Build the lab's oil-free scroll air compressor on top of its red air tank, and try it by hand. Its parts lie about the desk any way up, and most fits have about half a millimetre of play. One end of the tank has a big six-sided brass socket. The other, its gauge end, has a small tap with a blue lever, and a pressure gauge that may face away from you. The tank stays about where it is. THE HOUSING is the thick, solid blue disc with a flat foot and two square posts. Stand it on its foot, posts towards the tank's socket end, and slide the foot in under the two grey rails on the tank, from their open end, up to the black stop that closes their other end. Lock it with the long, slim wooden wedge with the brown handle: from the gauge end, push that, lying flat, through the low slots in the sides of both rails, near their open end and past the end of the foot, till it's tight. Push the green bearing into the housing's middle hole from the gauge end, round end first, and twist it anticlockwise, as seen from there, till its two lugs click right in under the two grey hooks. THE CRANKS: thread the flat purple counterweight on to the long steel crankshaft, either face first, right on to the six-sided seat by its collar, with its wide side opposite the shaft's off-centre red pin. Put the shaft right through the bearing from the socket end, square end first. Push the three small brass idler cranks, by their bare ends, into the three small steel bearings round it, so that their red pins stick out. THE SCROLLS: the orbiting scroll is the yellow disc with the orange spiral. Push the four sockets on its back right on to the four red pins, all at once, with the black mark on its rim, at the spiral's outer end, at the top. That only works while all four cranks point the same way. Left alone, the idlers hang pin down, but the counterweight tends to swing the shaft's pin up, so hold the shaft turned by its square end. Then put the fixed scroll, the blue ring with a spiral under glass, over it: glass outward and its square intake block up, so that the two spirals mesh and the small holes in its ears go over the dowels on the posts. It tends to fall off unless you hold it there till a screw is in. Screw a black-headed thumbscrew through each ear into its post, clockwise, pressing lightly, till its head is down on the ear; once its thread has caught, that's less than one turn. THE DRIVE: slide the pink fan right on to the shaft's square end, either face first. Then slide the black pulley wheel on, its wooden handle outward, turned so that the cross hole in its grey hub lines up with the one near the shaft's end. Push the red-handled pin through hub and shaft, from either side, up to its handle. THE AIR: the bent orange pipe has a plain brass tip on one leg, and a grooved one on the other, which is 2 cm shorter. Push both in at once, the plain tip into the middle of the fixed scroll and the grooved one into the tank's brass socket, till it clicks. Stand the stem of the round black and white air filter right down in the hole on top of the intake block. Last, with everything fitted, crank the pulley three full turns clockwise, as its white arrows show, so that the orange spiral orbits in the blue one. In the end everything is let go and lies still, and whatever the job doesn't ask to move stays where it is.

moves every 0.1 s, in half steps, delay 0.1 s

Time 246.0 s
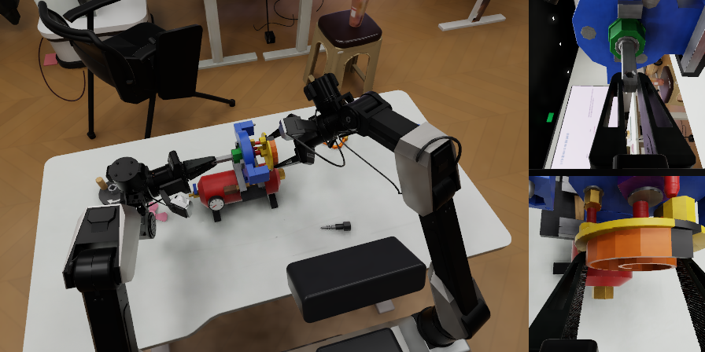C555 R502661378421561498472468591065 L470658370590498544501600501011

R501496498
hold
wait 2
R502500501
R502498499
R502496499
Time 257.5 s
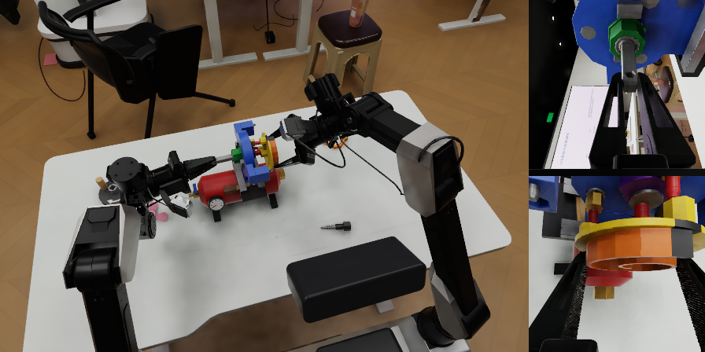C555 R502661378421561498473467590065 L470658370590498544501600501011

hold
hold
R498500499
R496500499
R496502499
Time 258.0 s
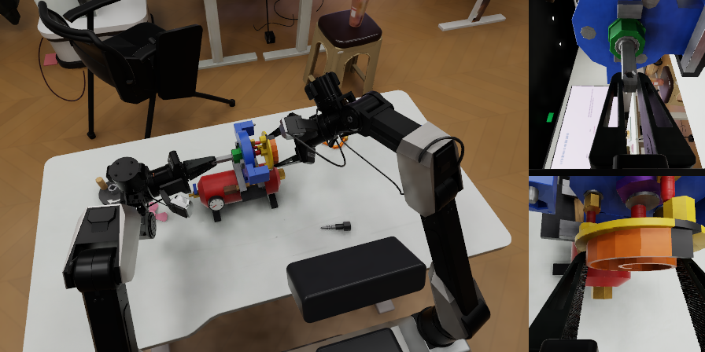C555 R502660378421561498473467590065 L470658370590498544501600501011

R496502499
R494502498
R494502498
R495502496
R493500494
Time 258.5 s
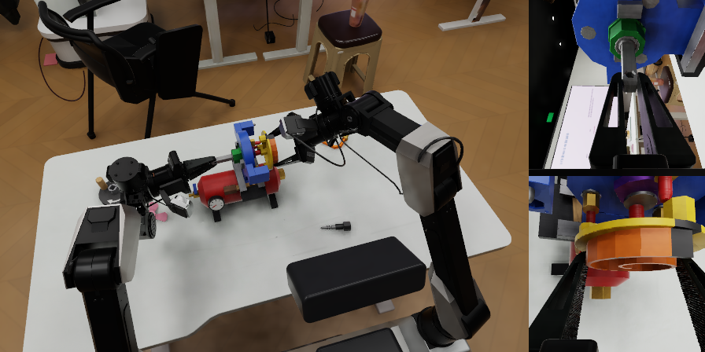C555 R502660378421561499473467590065 L470658370590498544501600501011

R493500496
R492500493
R490500493
R488500492
R484498491
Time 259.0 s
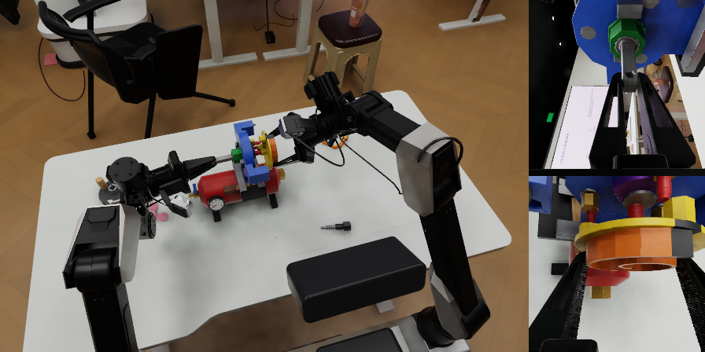C555 R502660379421561500474467591065 L470658370590498544501600501011

R479498487
R500500500500500500490
R500500500
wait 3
R502500501
R508500502500500500490
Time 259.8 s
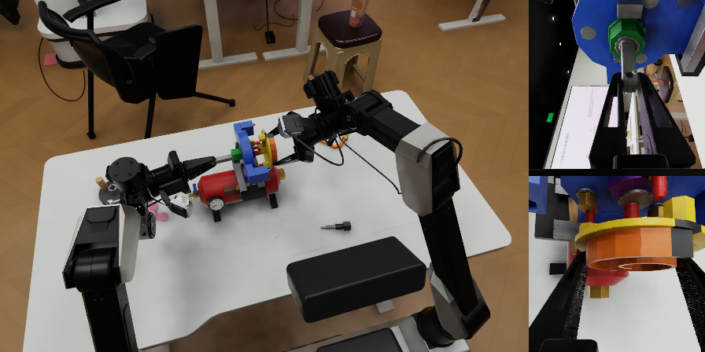C555 R502660379421562500474467591065 L470658370590498543501600501011

R508500502
R506500502
R505500504
R505498504
R505498504
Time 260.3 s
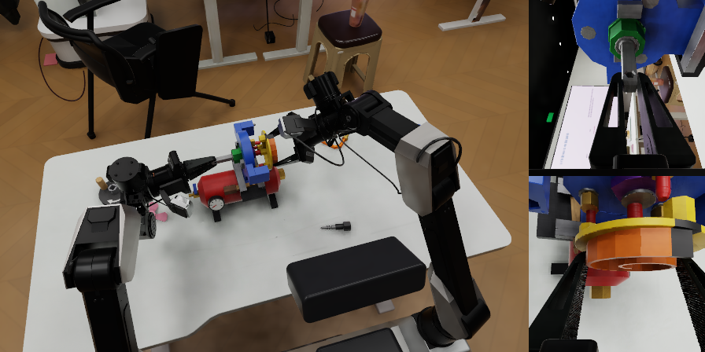C555 R502660379421562499474468591065 L470658370590498544501600501011

R505498504
R505498504
R503498505
R503500503
hold
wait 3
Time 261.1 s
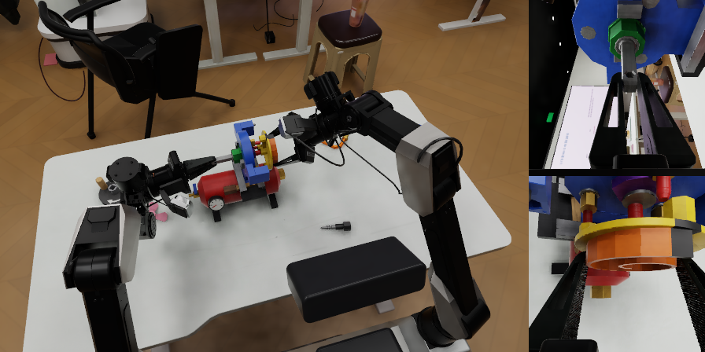C555 R502660378421562499474467591065 L470658370590498544501600501011

hold
hold
R501500498
R502502494499498502490
R500504492
R502504494
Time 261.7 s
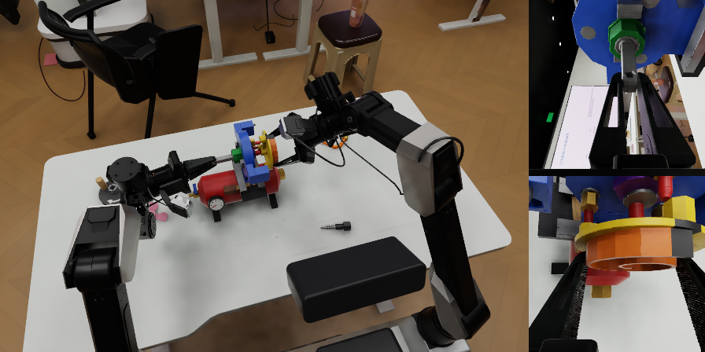C555 R503661378421561499474467591065 L470658370590498544501600501011

hold
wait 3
R499498498
R497498497500498500490
R497498497
R496500499
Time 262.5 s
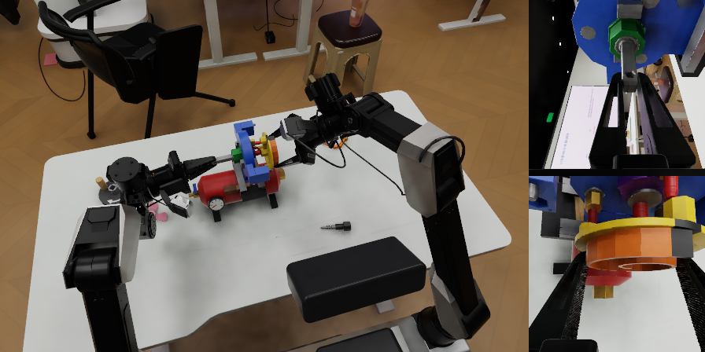C555 R503660378421561499473466590065 L470658370590498544501600501011

R496502499
R497504497
R497506497
R497506497
R497504497
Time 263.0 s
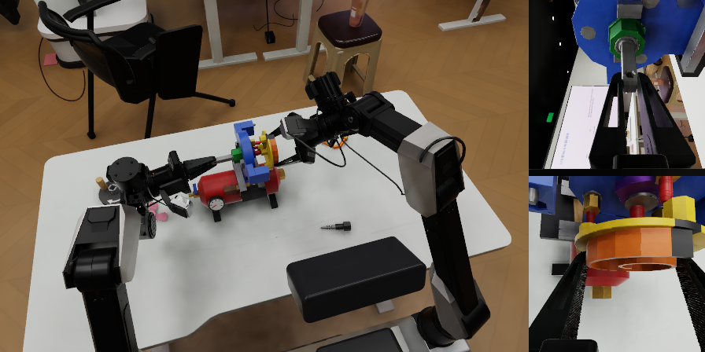C555 R502660378421561499473466590065 L470658370590498544501600501011

R497504497
R495502496
R495502496
R493500496
R491500495
R489500495
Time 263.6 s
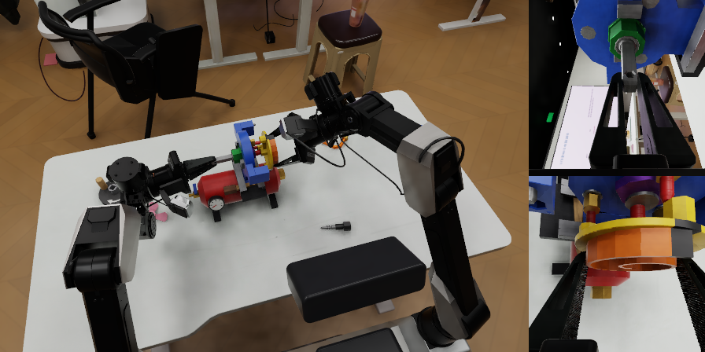C555 R502660378421561499473467590065 L470658370590498544501600501011

R487500494
R484500491
R479498487
R477498485
R500500500500500500490
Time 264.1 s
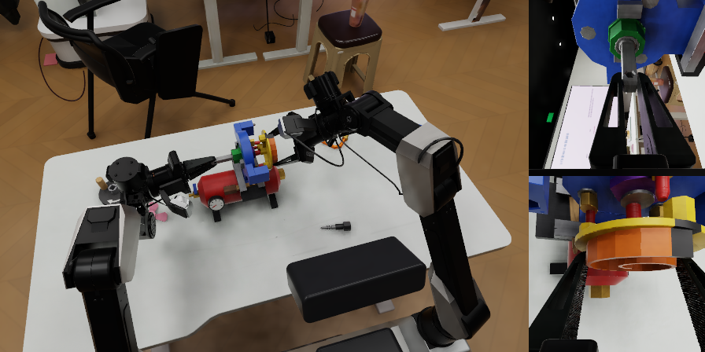C555 R502660379422562501475467591065 L470658370590498543501600501011

R500500500
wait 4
R504498501
R510500503
R512500503
R508502502
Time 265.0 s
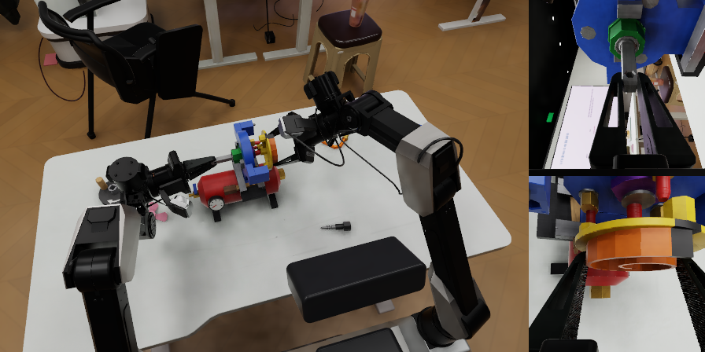C555 R502661378421562499473468591065 L470658370590498544501600501011

R507498504
R505496506
R505496506
R505496504
R505496504
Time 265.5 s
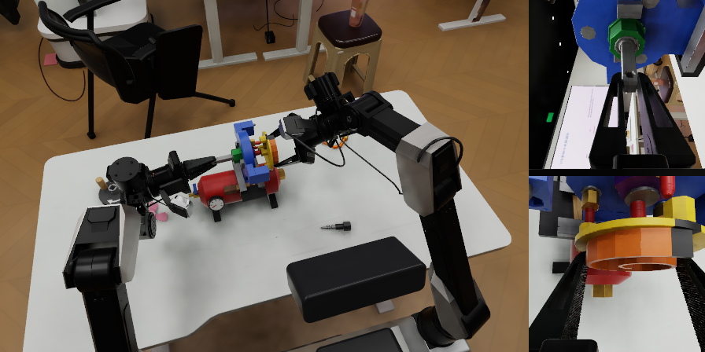C555 R503661378422562499474468591065 L470658370590498544501600501011

R503496503
hold
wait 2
L498500499500500500520
L498500499500500500520
L498500499500500500516
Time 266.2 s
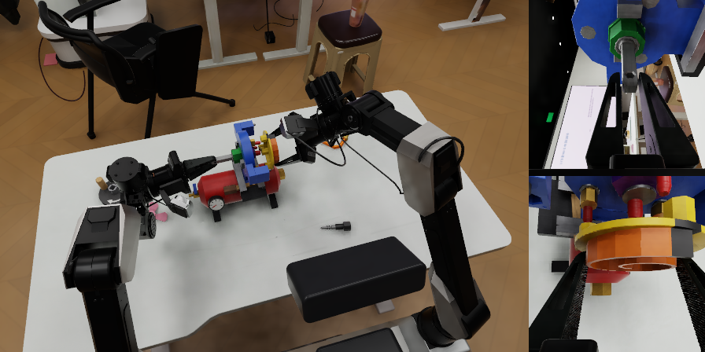C555 R503660379421562500474467591065 L470658370590498544501600501027

hold
hold
hold
L495500496
L489502495
L480502490
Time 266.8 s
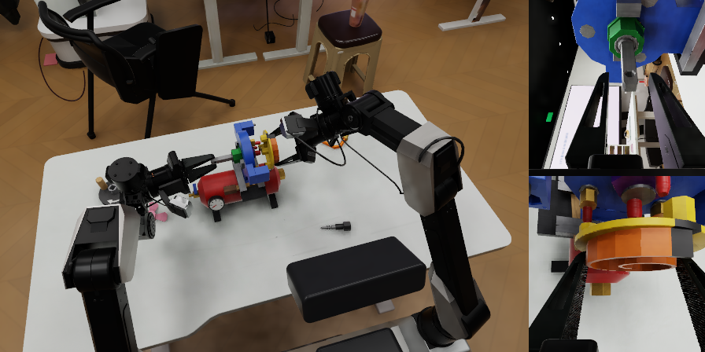C555 R503660379421562500474467591065 L469658370590498544501600501030

L476500489
L478498489
L481496492
L486496492
L491498495
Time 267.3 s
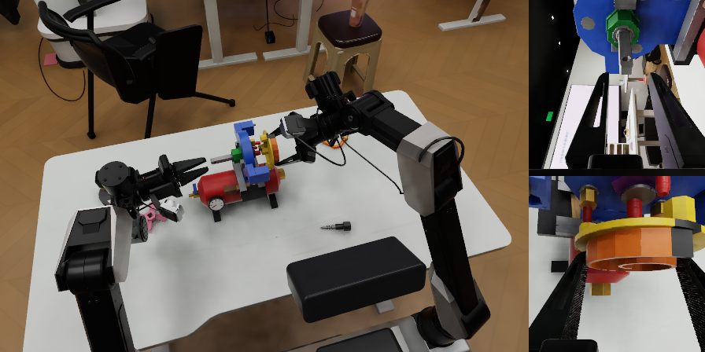C555 R503660379421562500474467591065 L465658368590498544501600501030

L491498495
L490498493
L486498492
L491498495
L496498499
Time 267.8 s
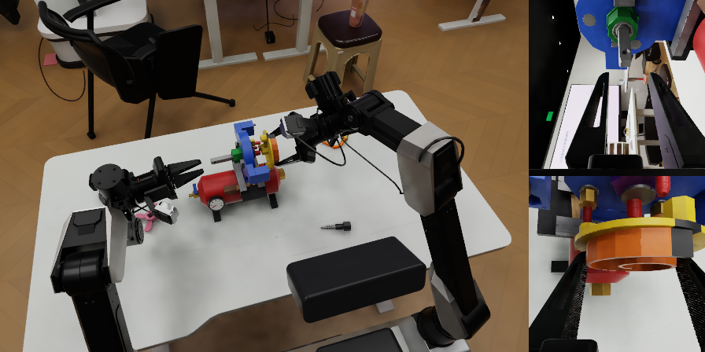C555 R503660379421562500474467591065 L462658366590498544501600501030

hold
hold
L515496506500506500500
L526496512500508500500
L530496513501510498500
L528504510499508498500
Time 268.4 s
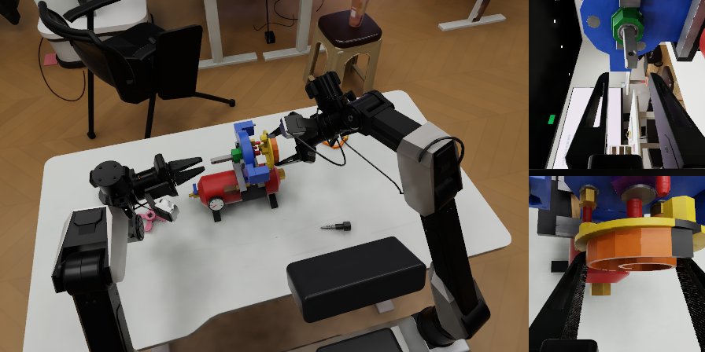C555 R503660379421562500474467591065 L465657368591498541502600501030

L519504508500506500500
L517502507
L517500507502506501500
L519502508500506500500
L519502508500506500500
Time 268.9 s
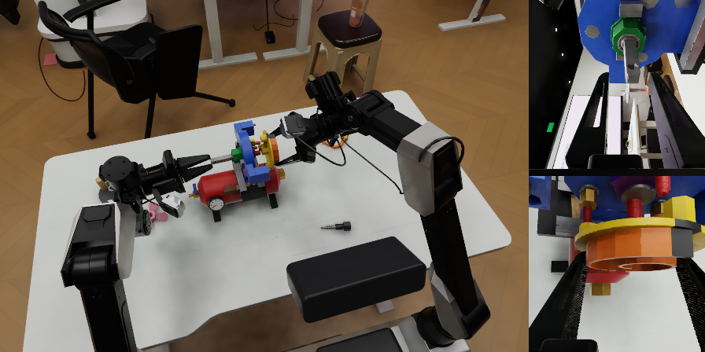C555 R503660379421562500474467591065 L469657369593498537502600502030

L515500506
L510502503
L506502502
L504502501
L504502501
L504502501
L504502499
L504502499
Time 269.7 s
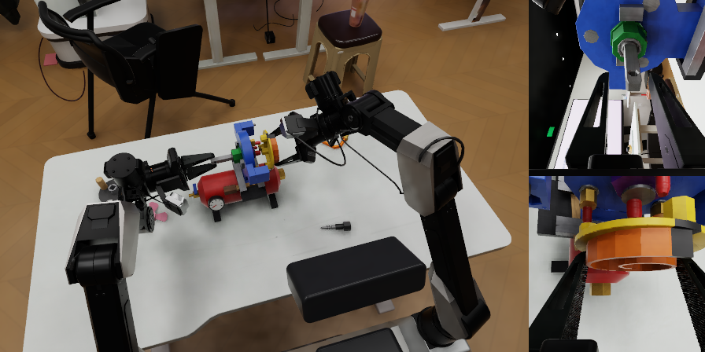C555 R503660379421562500474467591065 L470657370594498535502600502030

hold
hold
hold
hold
L500500500500500500470
L500500500500500500470
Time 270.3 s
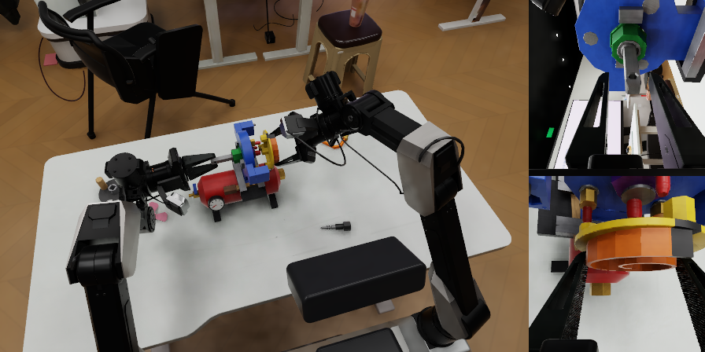C555 R503660379421562500474467591065 L471657370594498535502600502023

L500500500500500500483
L500500500500500500490
L500500500500500500490
L500500500500500500490
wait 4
R499502496
R497502491499498502490
R497502491
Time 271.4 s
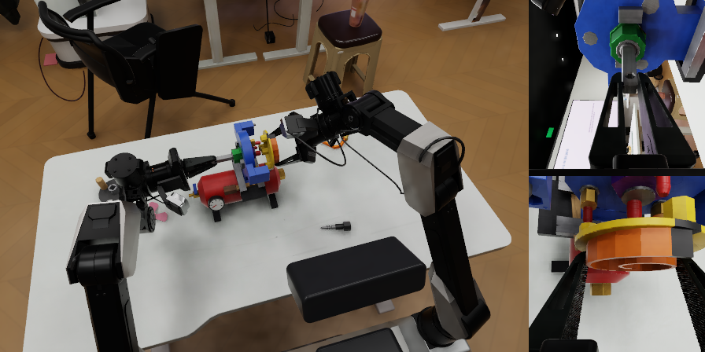C555 R503660379421562500474467591065 L471657370594498535502600502011

R497504495
hold
hold
hold
hold
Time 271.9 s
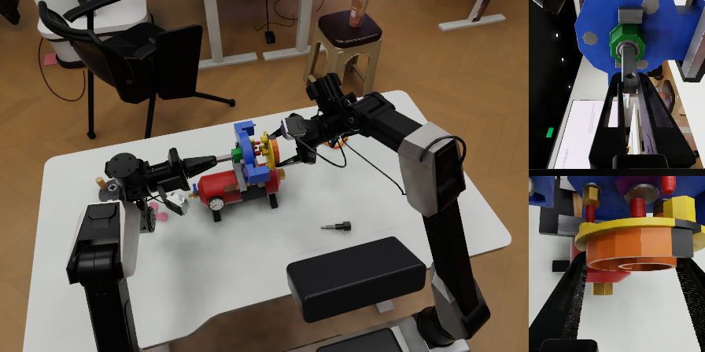C555 R503661378421562500474467591065 L471657370594498535502600502011

R497500497
R495500494500496500490
R495500494
R493502496
R488502497
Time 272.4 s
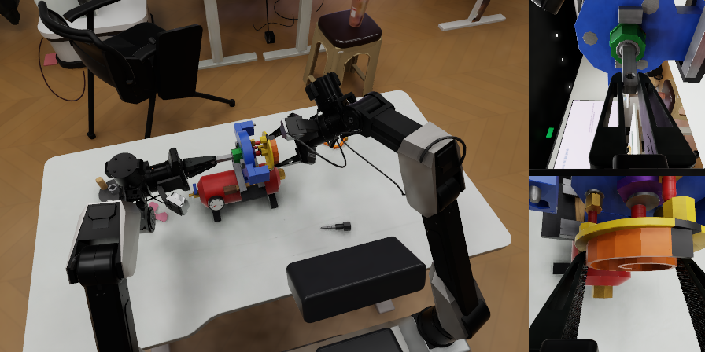C555 R503660377421561499473466590065 L471657370594498535502600502011

R487502496
R487504494
R482502490
R476502489
R479502487
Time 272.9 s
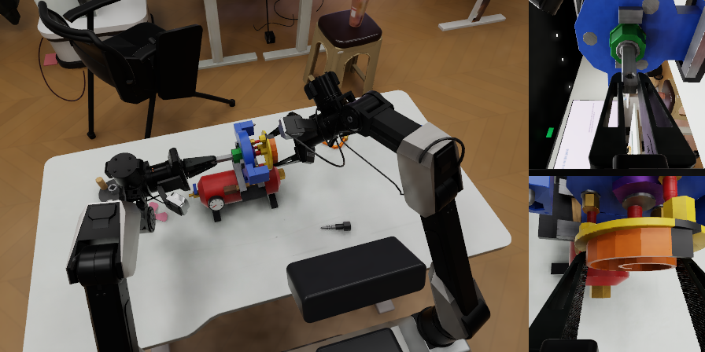C555 R502660378421562500474466591065 L471657370594498535502600502011

R500500500500500500490
R500500500
hold
R496502499
hold
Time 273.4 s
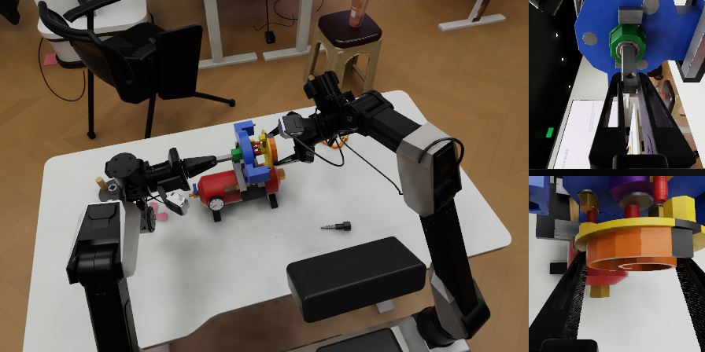C555 R502660379422562501475466591065 L471657370594498535502600502011

hold
hold
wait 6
R502502499
R508502502
R508502502
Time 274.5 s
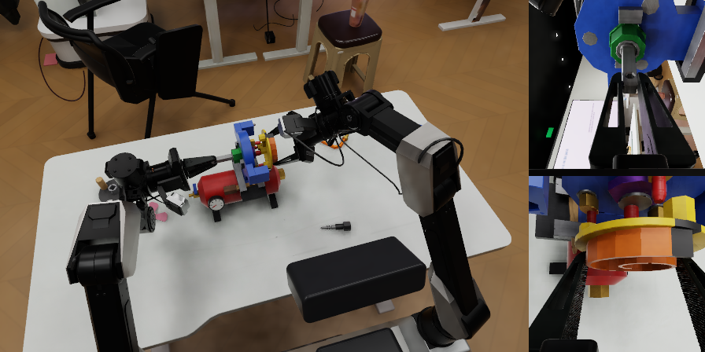C555 R502660379422562501474467591065 L471657370594498535502600502011

R505500504
R505500504
R505502504
R505502504
R505502504
R505500504
R505500504
R505500504
R503500503
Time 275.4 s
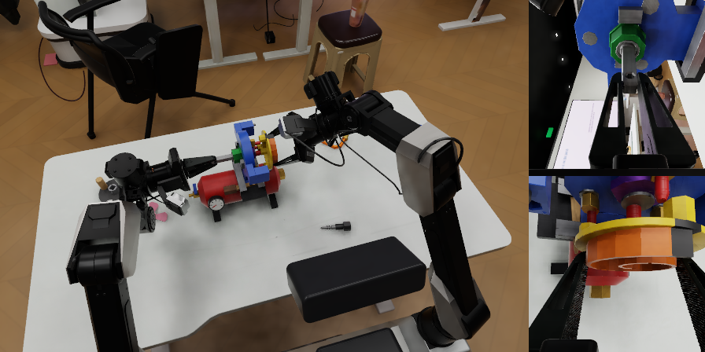C555 R502660378421562500474467591065 L471657370594498535502600502011

hold
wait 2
R502502501
R501504498
R501504496499498502490
R502504492
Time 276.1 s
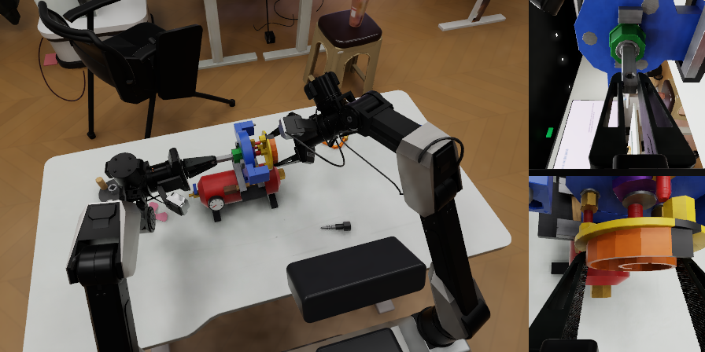C555 R502660378421562500474467591065 L471657370594498535502600502011

R502504494
hold
hold
hold
hold
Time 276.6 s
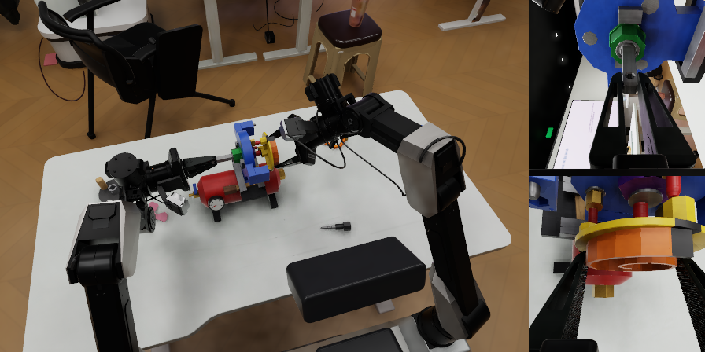C555 R503661378421561499473467590065 L471657370594498535502600502011

R498500499498498501490
R498498499
R498500501
hold
R498504499
R496502499
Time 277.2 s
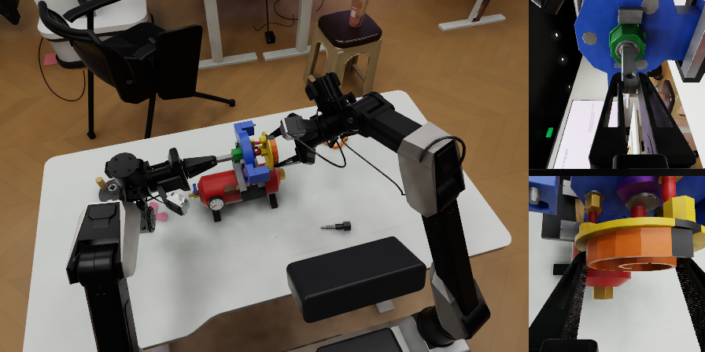C555 R502660378420561499473467590065 L471657370594498535502600502011

R497502497
R496502499
hold
R496502499
R496500499
R494500498
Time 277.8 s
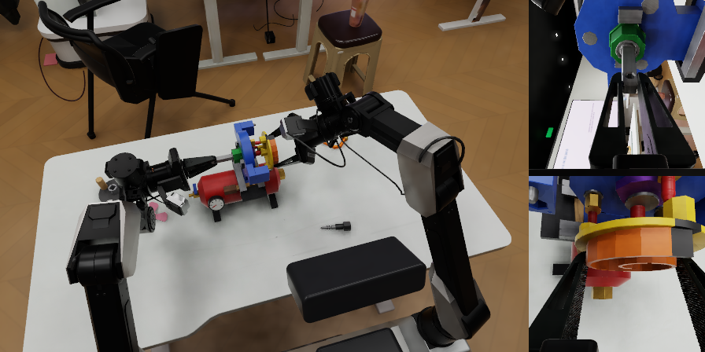C555 R502660378421561499473467590065 L471657370594498535502600502011

R495500496
R493500496
R491500495
R489500495
R484500491
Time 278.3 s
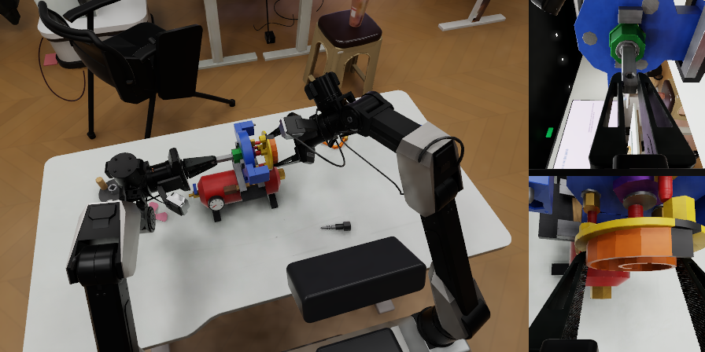C555 R502660378421561499474467591065 L471657370594498535502600502011

R479498487
R477498485
R500500500500500500490
hold
hold
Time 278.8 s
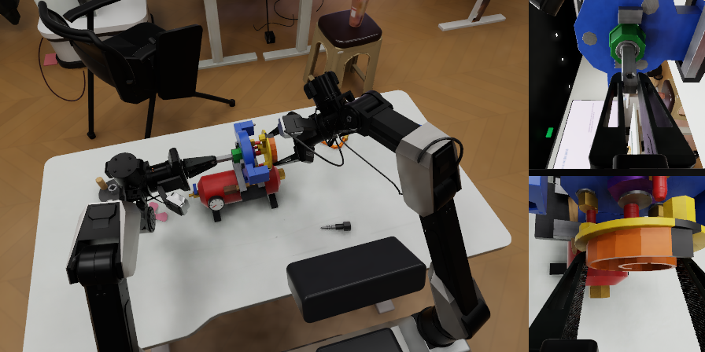C555 R502660379421562501475467591065 L471657370594498535502600502011

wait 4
R500498500
R504500501
R504500501
hold
hold
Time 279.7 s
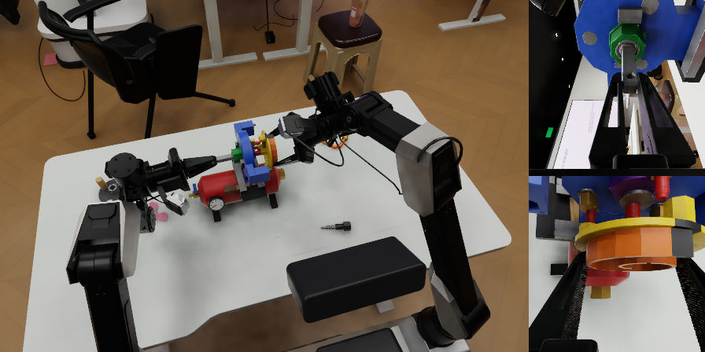C555 R502660379421561500475467591065 L471657370594498535502600501011

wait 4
R502500494500498500490
R503500490499496502490
R502500492
R503496497
R501496498
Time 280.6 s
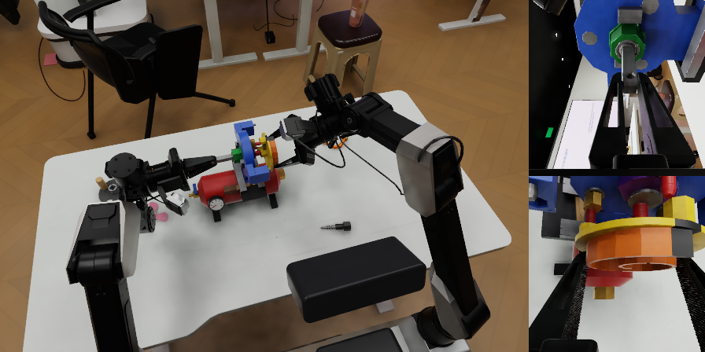C555 R502661378421561498473468591065 L471657370594498535502600501011

R500496500
R500496500
R500496500
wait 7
R498498499502500499490
hold
hold
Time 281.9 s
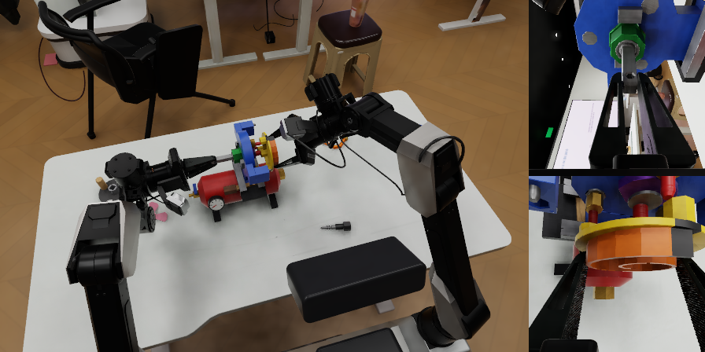C555 R502660378421561499473467590065 L471657370594498535502600501011

R498502499
hold
R496500499
R496500499
R494502498
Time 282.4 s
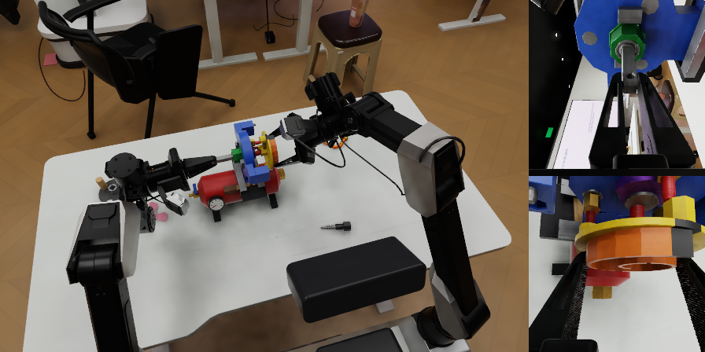C555 R502660378421561499473466590065 L471657370594498535502600501011

R495504496
R495504496
R495504496
R493504496
R491502495
R491502495
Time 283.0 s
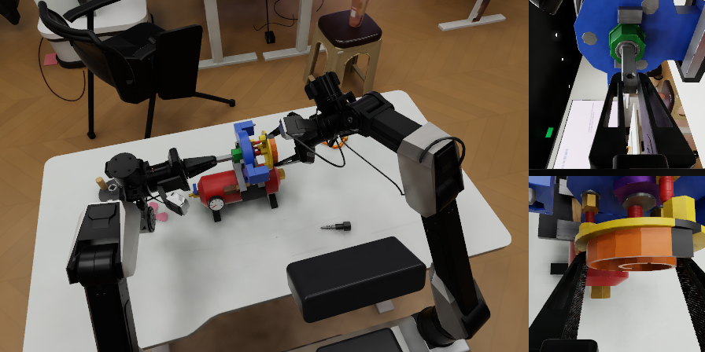C555 R502660378421561500474466590065 L471657370594498535502600501011

R490502493
R484500491
R480500490
R500500500500500500490
R500500500
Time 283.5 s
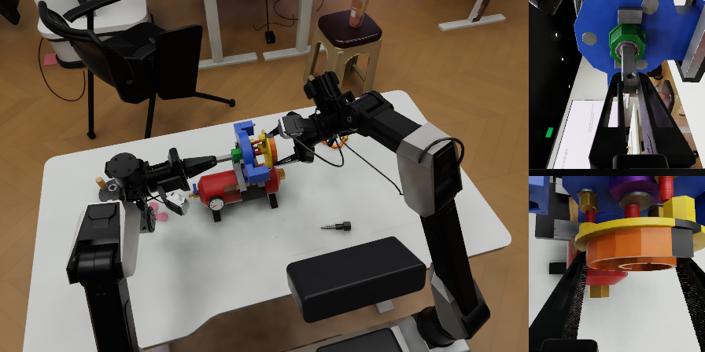C555 R502660379422562501475466591065 L471657370594498535502600501011

hold
hold
hold
hold
R504500501
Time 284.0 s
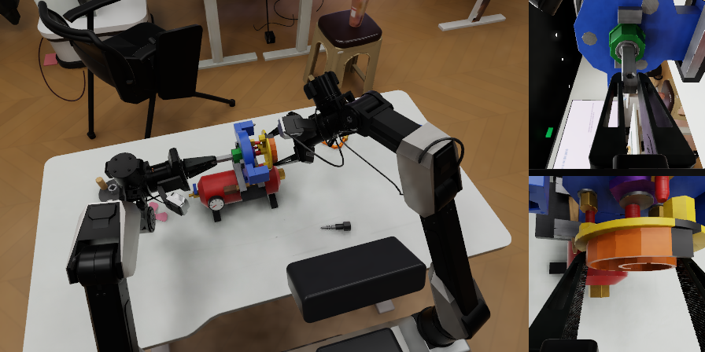C555 R502660379422562501475466591065 L471658370594498535502600501011

R510500503
R513498504
R510500507
R508498507
R508498507
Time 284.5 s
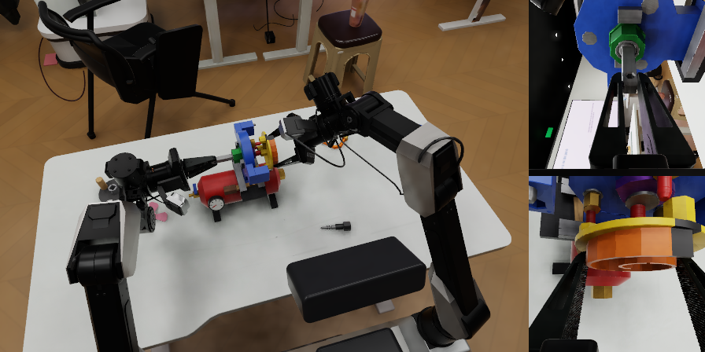C555 R502660378421562499473467590065 L471658370594498535502600501011

R508498507
R508496507
R508496507
R507498506
R505500506
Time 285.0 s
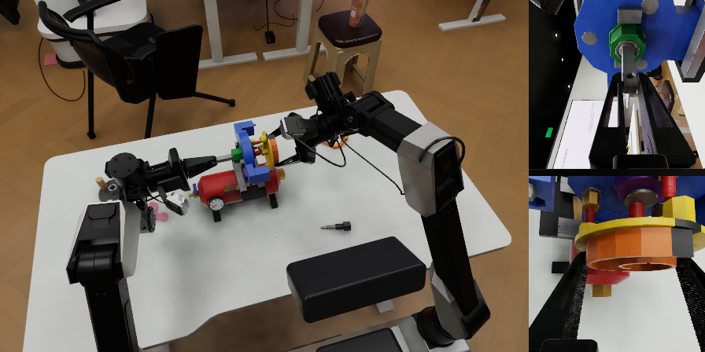C555 R503660378421561500473466590065 L471658370594498535502600501011

hold
hold
hold
hold
hold
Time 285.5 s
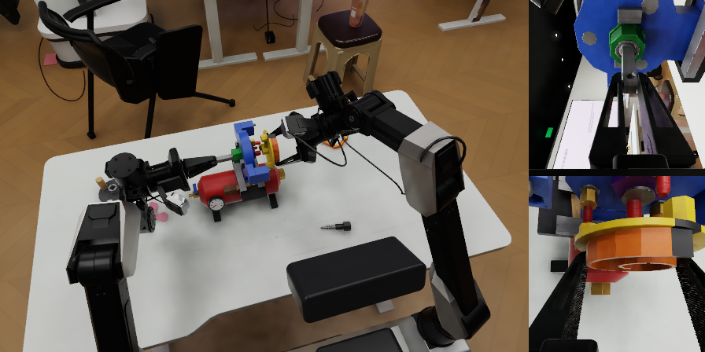C555 R503660379421561500474466590065 L471658370594498535502600501011

R497502495
R495504490498498501490
R493502489
R495498494
R495496494
R495496494
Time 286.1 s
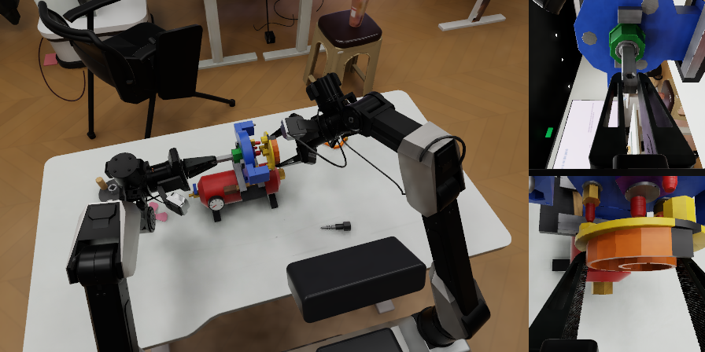C555 R503661378421562500474467591065 L471658370594498535502600501011

R495496494
R497496497
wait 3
R498500499
R496500499499498502490
R494500498
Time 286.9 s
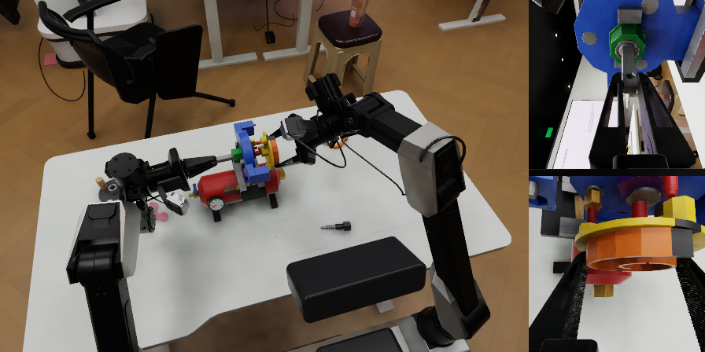C555 R503660378421561499473467591065 L471658370594498535502600501011

R494502498
R490502499
R484500497
R481498494
R478500489
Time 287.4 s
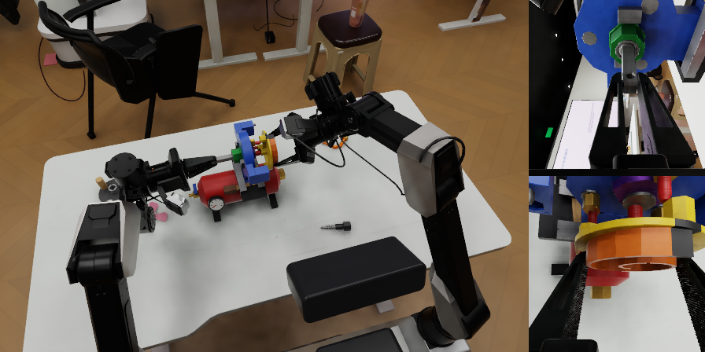C555 R502660378421561500474467591065 L471658370594498535502600501011

R477500485
R500500500500500500490
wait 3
R502502501
R506504502
R506504502
